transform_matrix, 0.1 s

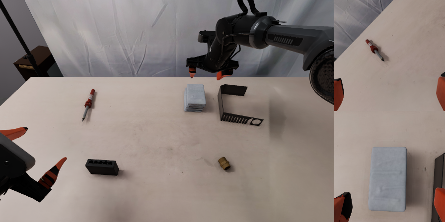R 500 -153 162, 48 6 -88, -1 -100 -7, 91. L 194 269 172, 90 -13 -43, -38 -72 -58, 100. Camera -15 -9 493, 71 -1 -71, -1 -100 0
right matrix: 0.879 -0.007 0.476 0.500 -0.040 -0.997 0.059 -0.153 0.474 -0.071 -0.877 0.162; gripper: 0.091
left matrix: 0.232 -0.379 0.896 0.194 -0.681 -0.721 -0.128 0.269 0.694 -0.581 -0.425 0.172; gripper: 0.100

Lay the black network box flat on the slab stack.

right matrix: 0.750 0.072 0.657 0.465 0.002 -0.994 0.106 -0.170 0.661 -0.078 -0.746 0.215; gripper: 0.100
left matrix: 0.092 -0.557 0.825 0.196 -0.903 -0.397 -0.167 0.253 0.420 -0.730 -0.540 0.161
